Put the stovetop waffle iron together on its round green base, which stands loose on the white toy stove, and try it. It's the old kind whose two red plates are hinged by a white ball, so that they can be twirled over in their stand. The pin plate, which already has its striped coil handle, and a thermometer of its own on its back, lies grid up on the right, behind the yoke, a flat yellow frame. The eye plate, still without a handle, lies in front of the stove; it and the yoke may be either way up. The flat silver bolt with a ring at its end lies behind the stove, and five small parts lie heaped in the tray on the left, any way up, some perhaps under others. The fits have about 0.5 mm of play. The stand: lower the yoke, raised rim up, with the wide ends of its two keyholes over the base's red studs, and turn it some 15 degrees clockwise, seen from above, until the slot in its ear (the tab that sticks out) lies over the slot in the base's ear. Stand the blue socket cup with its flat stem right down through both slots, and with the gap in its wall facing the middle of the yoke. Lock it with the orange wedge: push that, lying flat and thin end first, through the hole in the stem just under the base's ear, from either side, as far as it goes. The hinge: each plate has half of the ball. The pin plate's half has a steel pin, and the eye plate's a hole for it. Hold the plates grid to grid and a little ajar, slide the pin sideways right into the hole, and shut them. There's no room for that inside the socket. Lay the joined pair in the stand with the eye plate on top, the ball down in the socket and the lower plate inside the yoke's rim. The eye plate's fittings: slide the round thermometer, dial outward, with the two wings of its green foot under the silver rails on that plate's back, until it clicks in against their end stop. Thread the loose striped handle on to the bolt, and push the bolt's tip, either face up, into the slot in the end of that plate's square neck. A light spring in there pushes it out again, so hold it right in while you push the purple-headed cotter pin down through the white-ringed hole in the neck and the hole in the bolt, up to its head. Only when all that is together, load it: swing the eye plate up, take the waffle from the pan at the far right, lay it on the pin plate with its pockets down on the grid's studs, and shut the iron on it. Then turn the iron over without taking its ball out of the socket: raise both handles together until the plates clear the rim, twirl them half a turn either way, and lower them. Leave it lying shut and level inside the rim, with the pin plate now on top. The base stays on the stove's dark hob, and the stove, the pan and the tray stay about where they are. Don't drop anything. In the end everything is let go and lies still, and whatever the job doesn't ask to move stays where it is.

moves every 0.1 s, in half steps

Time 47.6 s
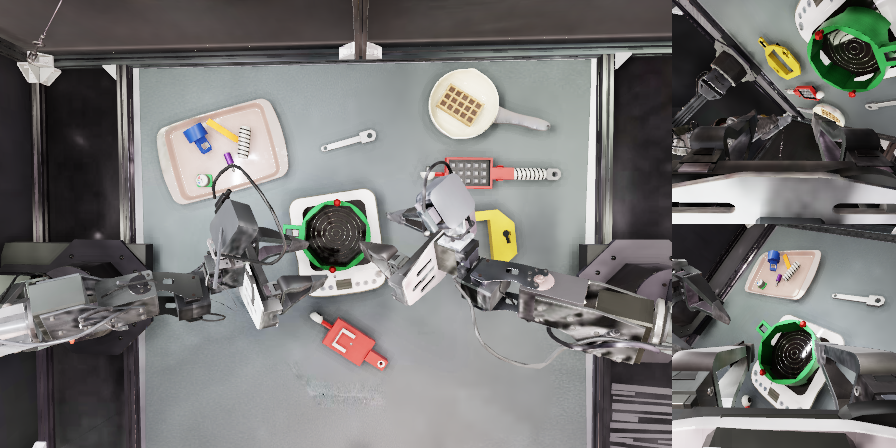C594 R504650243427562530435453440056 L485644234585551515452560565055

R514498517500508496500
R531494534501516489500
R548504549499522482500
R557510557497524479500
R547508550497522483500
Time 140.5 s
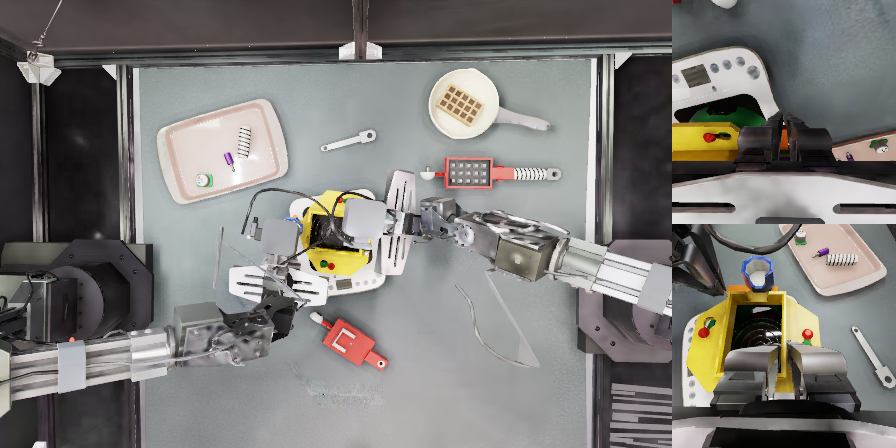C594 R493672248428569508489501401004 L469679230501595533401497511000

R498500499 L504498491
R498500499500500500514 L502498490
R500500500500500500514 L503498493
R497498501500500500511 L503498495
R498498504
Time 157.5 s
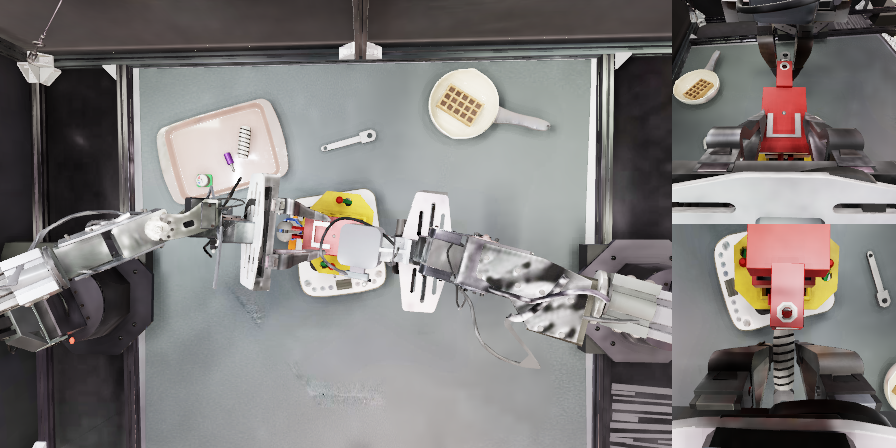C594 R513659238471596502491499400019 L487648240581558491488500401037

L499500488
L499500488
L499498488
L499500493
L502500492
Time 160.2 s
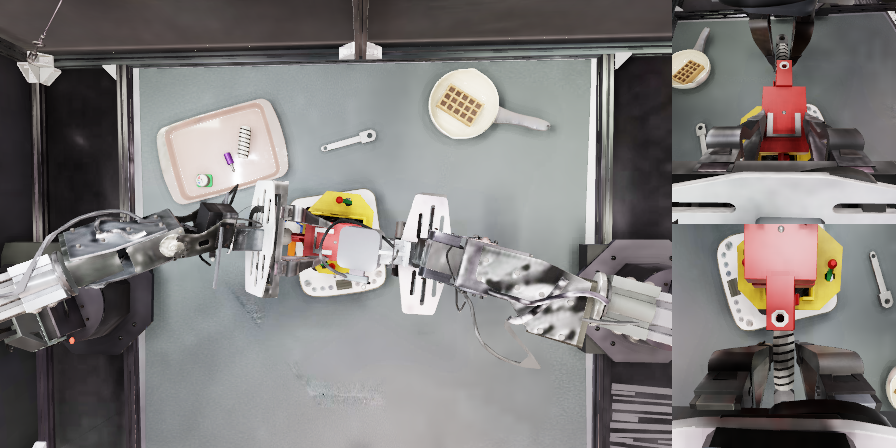C594 R513659237471596502491499400019 L487651238571570491490498401037

L506504505505502509490
L505504504505502504490
L505502503
L505502503
L504502502502502501514
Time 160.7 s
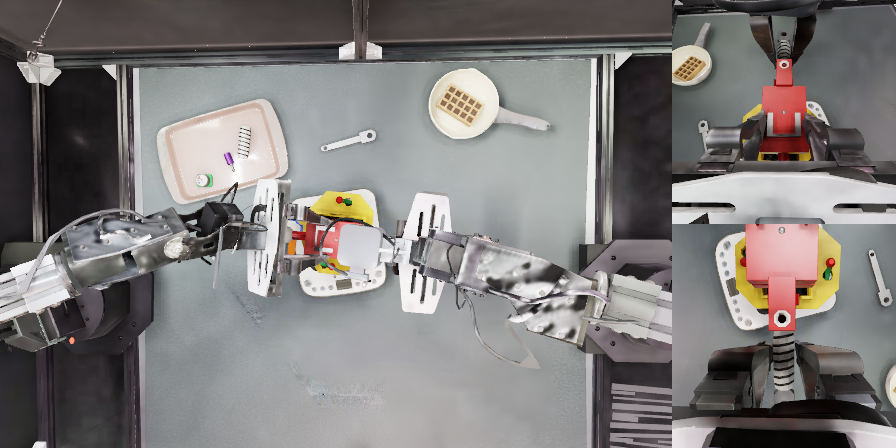C594 R513659238472596502490499400019 L487651239569572492490499401037

L504502502502502501513
L503500499500502500511
R496498494 L503498503
R496498494 L502498505
R496500494 L500498504
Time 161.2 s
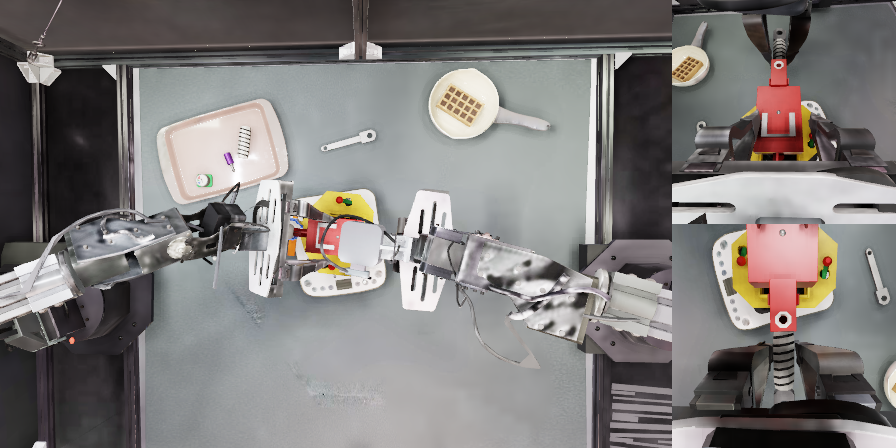C594 R514659238472596502490499401019 L488651238569572491488499401049

R496498494 L500498504
R496500494 L500498504
R497500497
R497500497
R498500495
R497500497
R500500496 L500500504
R500502496
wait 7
L501502498
L489478499501502498500
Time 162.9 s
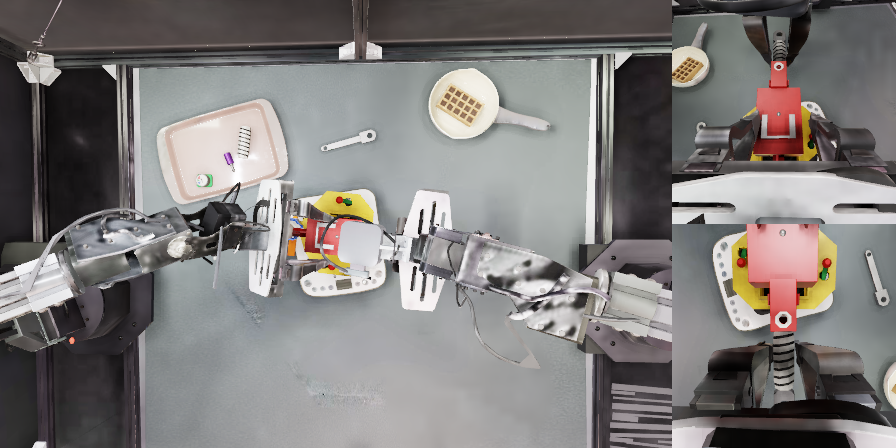C594 R513659238471596502490499401019 L488651238569572491488499401049

L479456502
R500496500501502494490 L465450513513512501500
R501492503501504487490 L454460523522520504500
R502520501501502489490 L449482534530526507495
R501550498499500493490 L450494536533528509495
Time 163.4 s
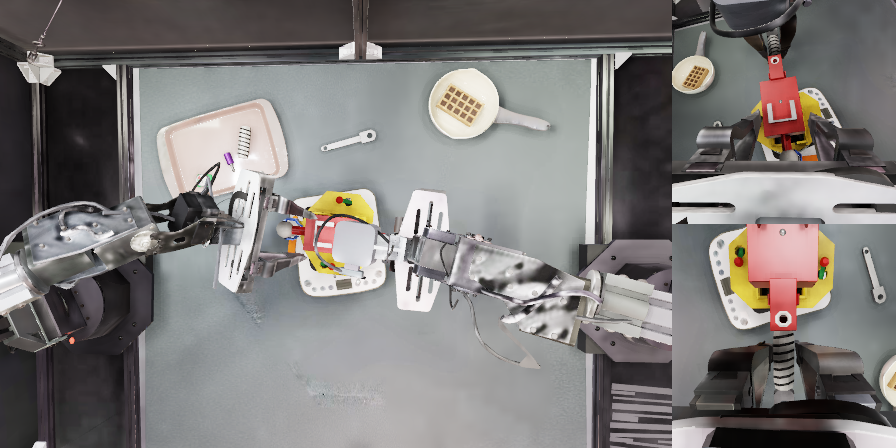C594 R513659239475597504489501401019 L480645241565575491474511404046

R501544498 L451506535533528511500
R508532497 L450514532531528514500
R509520495 L446522530530528516500
R508516497 L445526529529530518500
R509516495 L445528529527530517500
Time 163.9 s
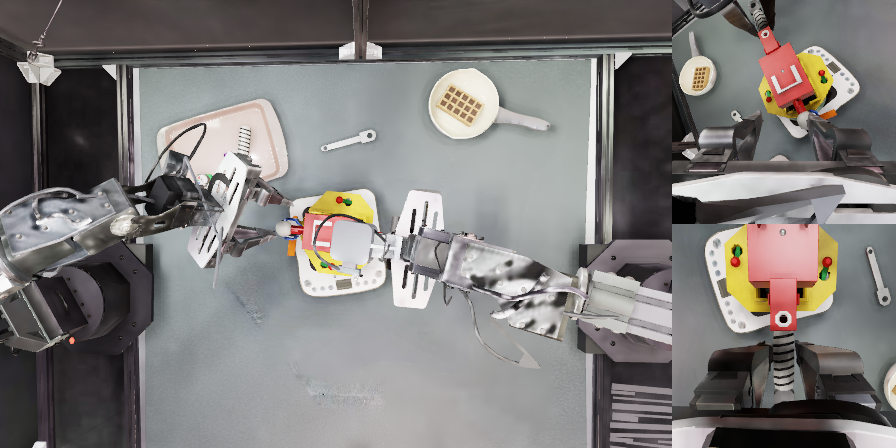C594 R512662239474597504489501401019 L470648248555583495450528418045

R508516497 L442532530527530519500
R507510499 L440534530526530521500
R505506498 L441534528526532521500
R504504502 L440534525523534522495
R502502501 L440536525522534523495
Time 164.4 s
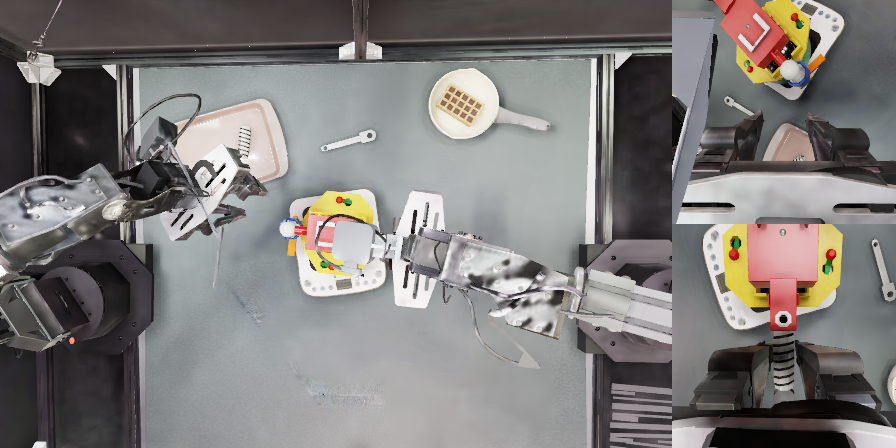C594 R513664239476597503489500401019 L459655254542591499427534441042

L437538526520534524500
L438540524518534524500
L436542523515534525500
L434544523515534525500
L434544518512536526500
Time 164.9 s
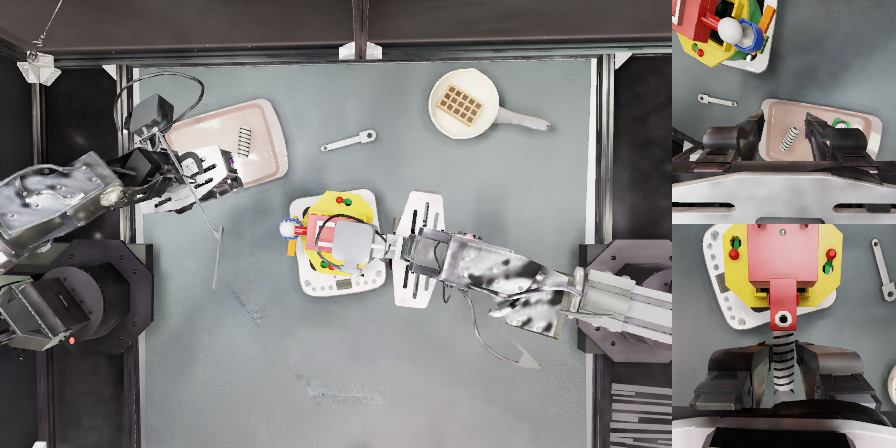C594 R513664239476597503489500401019 L447662260527596502409527469040

L434546518510536527500
L433548515508536526500
L433550515508538526500
L434552514505538527500
L433556511503538526500
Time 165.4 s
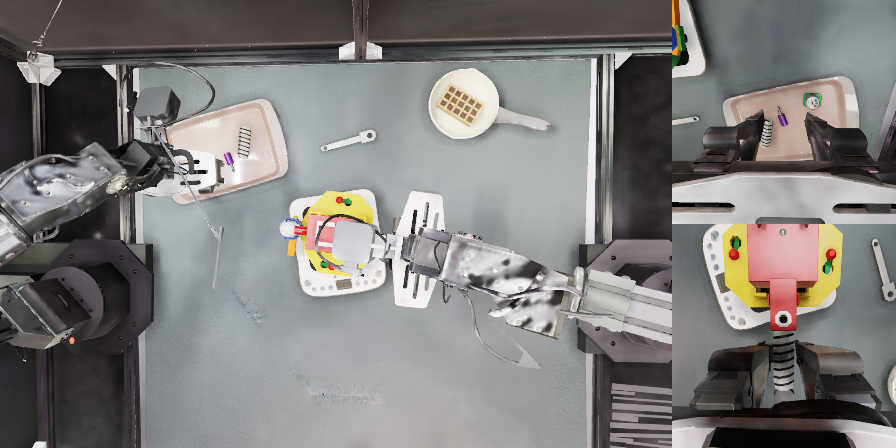C594 R513664239476597503489500401019 L435671263511599503401511500040

L445560505501530522500
L461558504500520515500
L471550502499514511500
L478536501498508508500
L483532499500504504500
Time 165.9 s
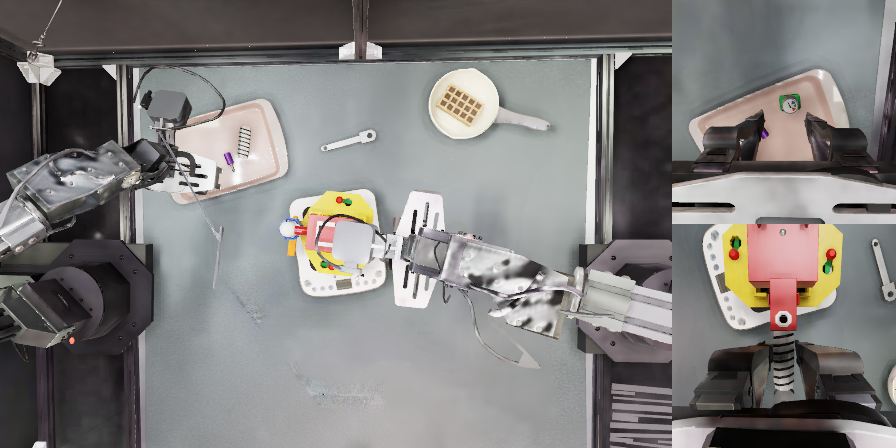C594 R513664239476597503489500401019 L429680265502600502401502513040

L488530497
L488530497
L490526498
L490524498
L491522496
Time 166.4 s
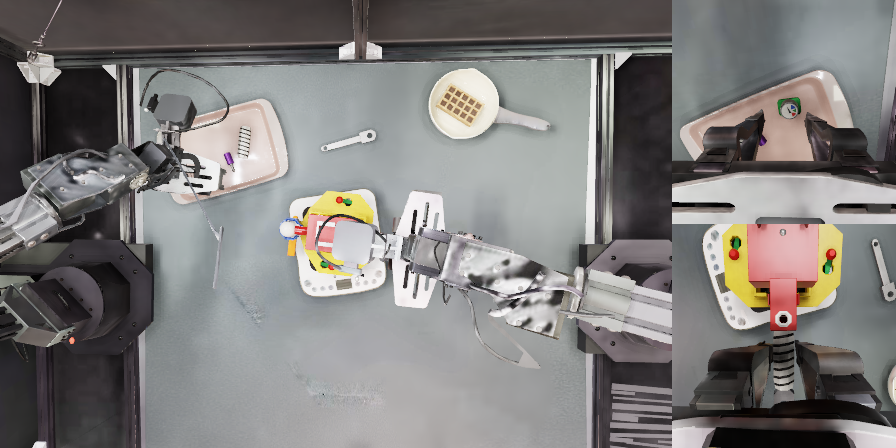C594 R513664239476597503489500401019 L429684265502600502401502514040

L489524495
L491520496
L490514498
L489508495
L489506495
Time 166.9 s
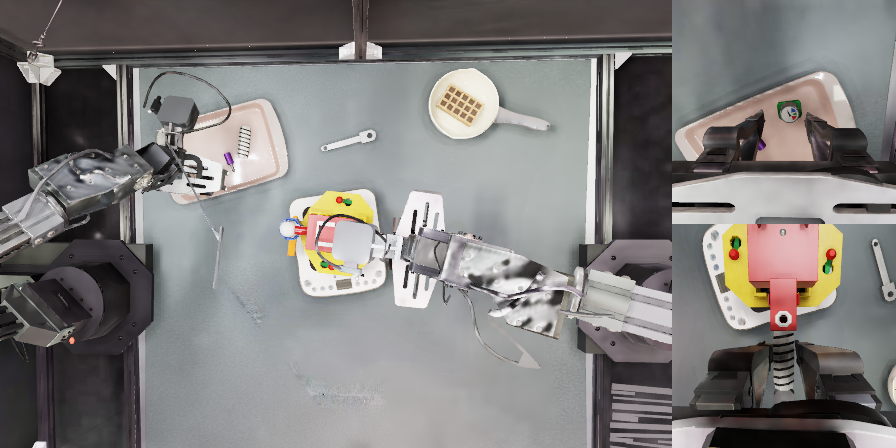C594 R513664239476597503489500401019 L429687265502600502401502514040

L488506497
L488506497
L492504498
L496502498
hold
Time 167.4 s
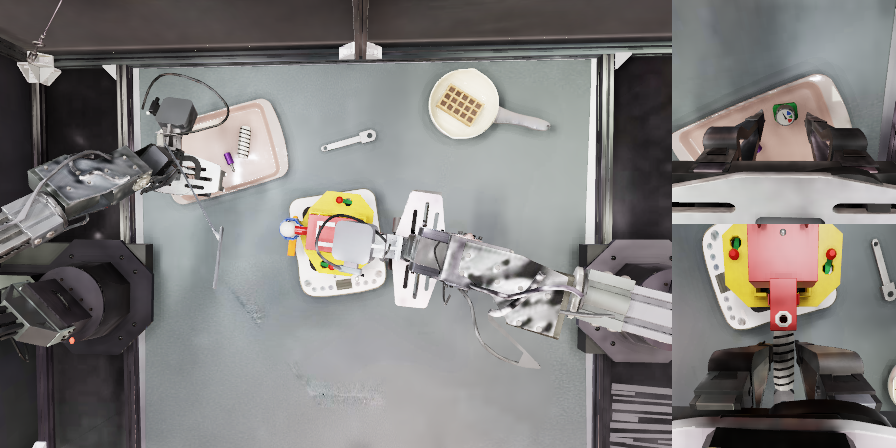C594 R514664239476597503489500401019 L427687264501600502401501514040

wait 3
R500506500
R499512497
R498514499
R497516501
R498516499
R498508499
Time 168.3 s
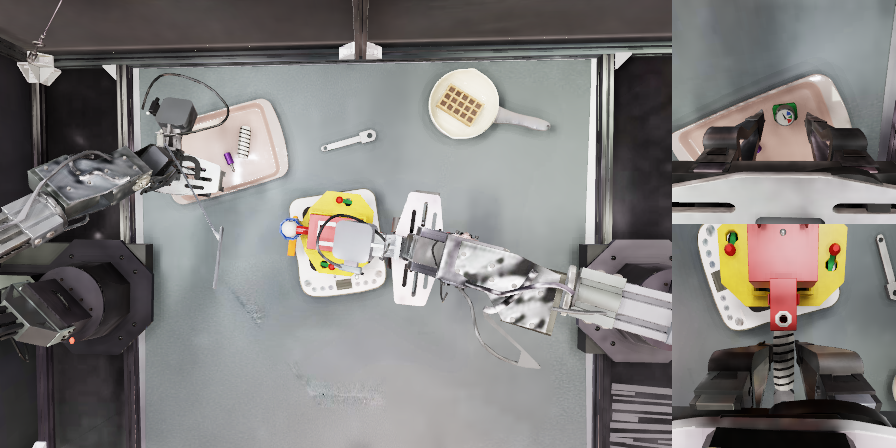C594 R514667239476597503489500401019 L427687264501600502401501514040

hold
hold
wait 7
R500506500
R498512499
R499516497
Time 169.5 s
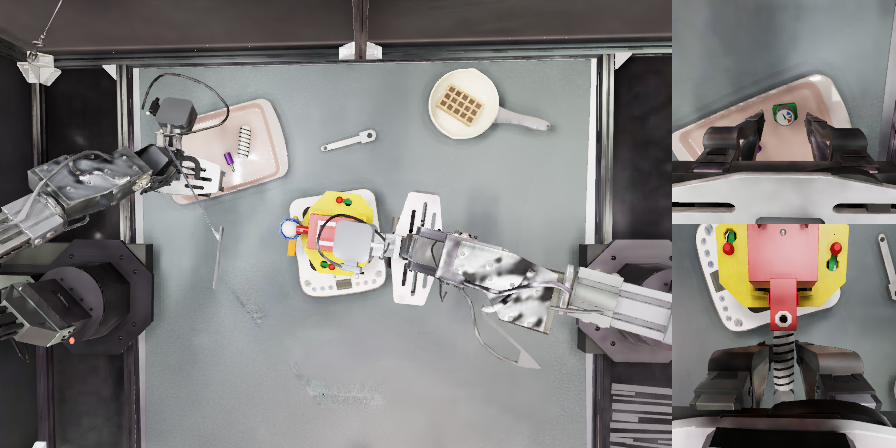C594 R513669239476597503489500401019 L427687264501600502401501514040

R498516499
R498514499
R498514499
R498514499503498503490
R500516500
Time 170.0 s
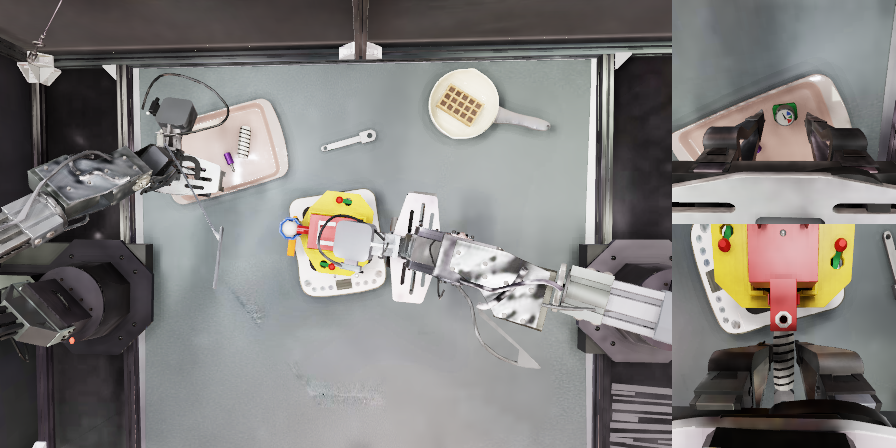C594 R513672239475597503489500401019 L427687264501600502401501514040

R500512500502500505490
R501512498501500507490
R499510497501500507490
R500508500501500507490
R500504500
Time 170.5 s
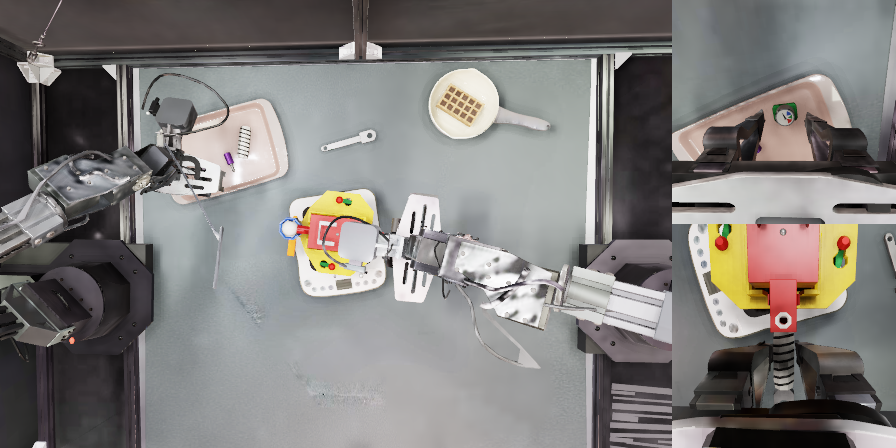C594 R513674238471596504488501401019 L427687264501600502401501514040

R500500500500500500490
hold
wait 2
L498506499
L498512499499496502500
L498514499
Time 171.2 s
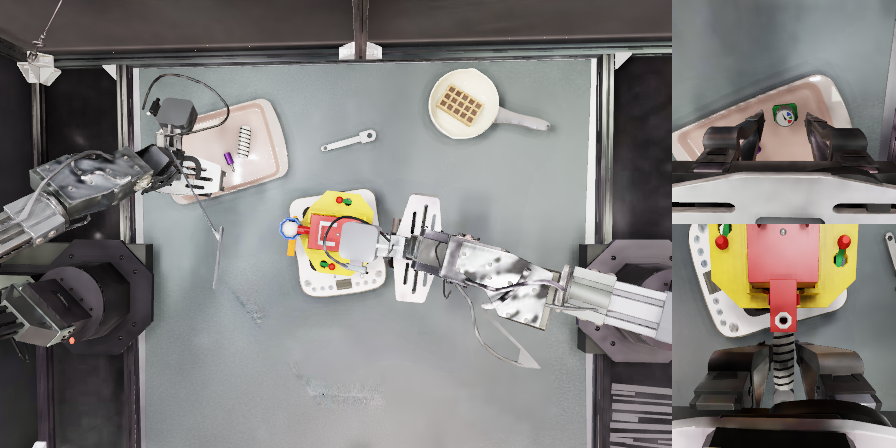C594 R513674238471596504488501401019 L427688264501600502401501513040

L498516499
L499520497
L498518499
L496512498
L496506498
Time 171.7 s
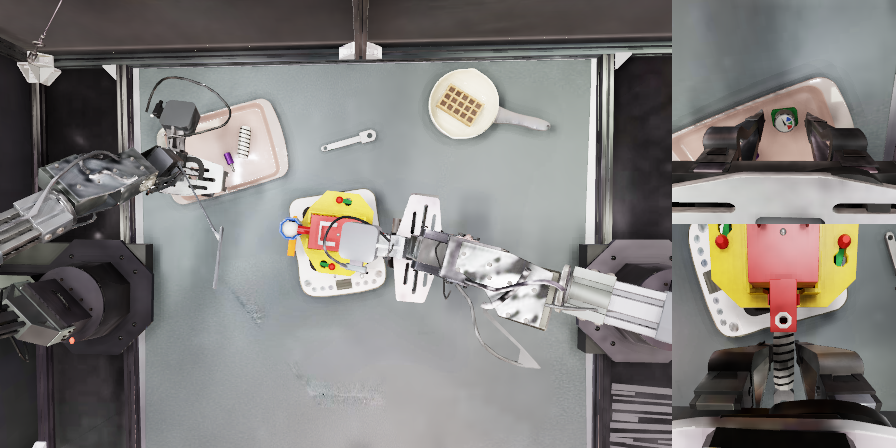C594 R513674238471596504488501401019 L427691264501600502401500512040

L498504499500500500460
L498502499500500500460
L498502499500500500475
L498504499500500500479
L498502499498500499479
L500502500500500500479
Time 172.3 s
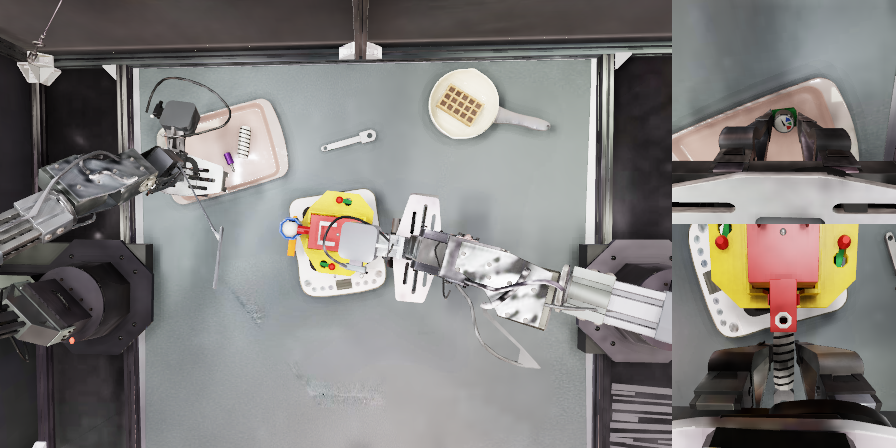C594 R513674238471596504488501401019 L427691264501600502401501513022

hold
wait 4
R500500500499500502516
R500500500500500500516
R502500501500500500513
hold
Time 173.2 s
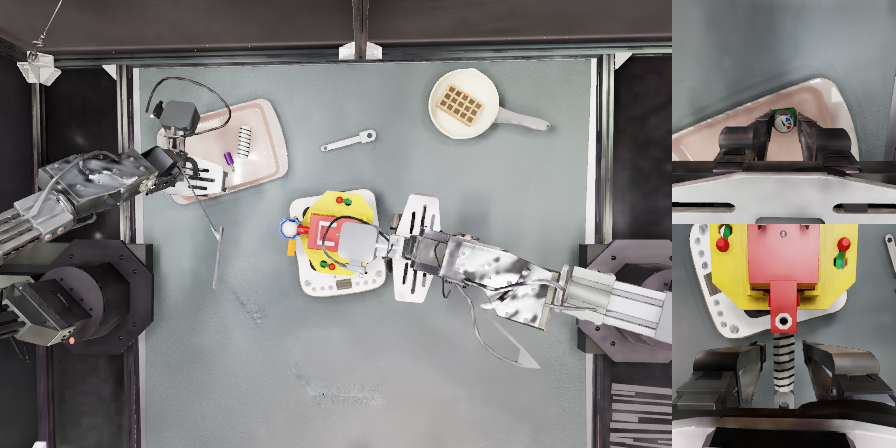C594 R512674238471596504488501401033 L427691264501600502401501513022

hold
hold
R506478501
R511456501
R506426511496494505500 L504476502
R502412525491486509500 L507452503
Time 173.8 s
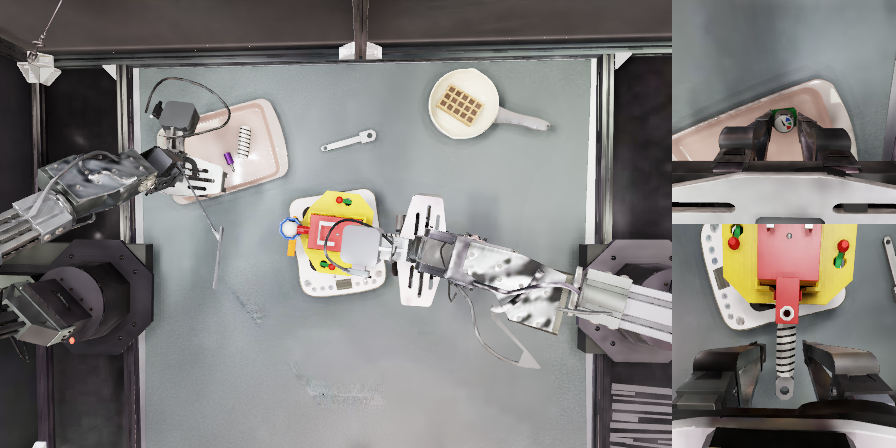C594 R514668238472596501493499400033 L427690263500600501401500512022

R493430539488484512500 L532436508501494498490
R489452543487484514500 L558432518504492495490
R484468539486484516500 L570434519504492495490
R480482539488482516505 L573436514502490496490
R477496540488482516505 L577440509502490496490
